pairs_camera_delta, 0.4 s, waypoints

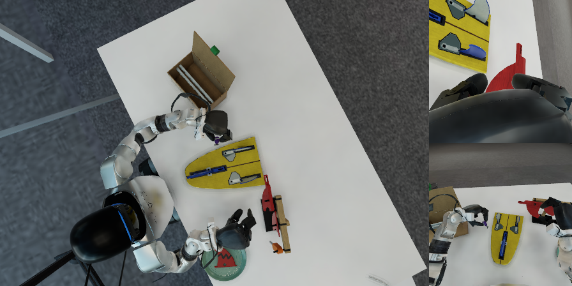R 104 231 851, 42 -67 61, 66 -23 -71, 30, tips -23 62 122, -24 106 122, -53 48 55. L 11 -16 953, -2 62 78, 96 22 -15, 16, tips 23 69 120, 27 102 117, 58 47 55. Camera 1049, 0 -4 -100

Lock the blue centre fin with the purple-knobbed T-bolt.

R: position x=+0 y=+0 z=+0 grip=+6 thumb thumb_x=+0 thumb_y=+0 thumb_z=+0 middle middle_x=+0 middle_y=+0 middle_z=+0 | L: position x=+16 y=+101 z=+3 rotation rx=+24.7 ry=+1.8 rz=+1.0 grip=-16 thumb thumb_x=+0 thumb_y=+0 thumb_z=+0 index index_x=+0 index_y=+0 index_z=+0 middle middle_x=+0 middle_y=+0 middle_z=+0
